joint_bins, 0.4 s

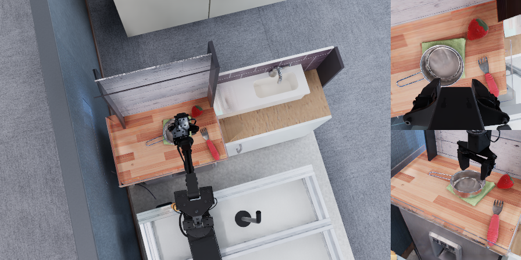R joints -6 9 19 -1 60 8, 309 -32 98, 1 -2 -100, -23 -97 2, 51. Camera 42 3 1438, 19 -5 -98, -25 -97 0

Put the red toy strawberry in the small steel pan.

122 142 116 128 129 131 255
